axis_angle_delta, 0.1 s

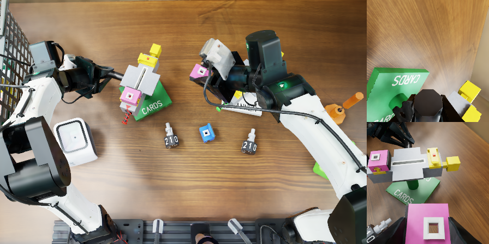R 371 -8 221, 38 74 -56, 89 -46 -1, 40. L 440 259 97, 51 -55 -67, 66 -25 71, 20. Camera 30 32 906, 30 1 -95, 0 -100 -1

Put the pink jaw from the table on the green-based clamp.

right position: 2.4 2.7 -1.0; rotation: -0.51 -0.39 0.77 1.8; gripper: 2.5
left position: 0.0 0.0 0.0; gripper: 1.4
